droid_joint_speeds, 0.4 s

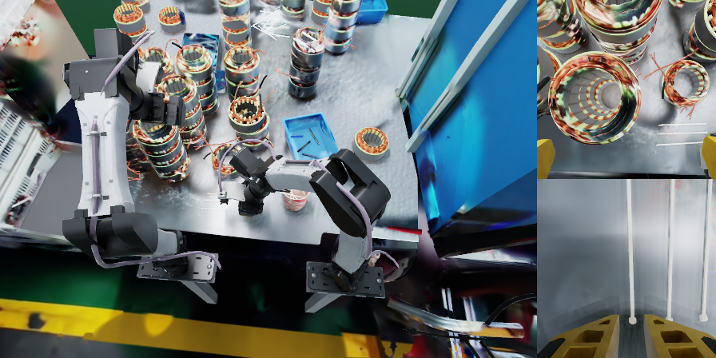R joints 51 103 56 -28 -14 -39, 185 69 24, -4 35 -94, 100 5 -2, 14. L joints 12 77 97 -83 6 10, 278 273 318, 47 1 -88, 1 -100 -1, 94. Camera -177 -14 878, 48 2 -88, 8 -100 2

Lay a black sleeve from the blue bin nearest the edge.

[-0.39, 0.13, 0.62, -0.75, -0.05, -0.59, 0.77, 0.00, 0.00, 0.00, 0.00, 0.00, 0.00, 0.00]
